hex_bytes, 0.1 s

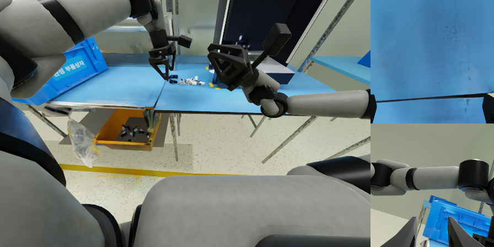R 66 74 305, -87 -49 -7, 10 -30 95, 26. L -68 183 469, 18 98 -3, -15 0 -99, 90. Base. Camera 296, 0 72 69, 100 0 0

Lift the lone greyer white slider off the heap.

800800800800800800B7C80080080080080080001C8408097F9
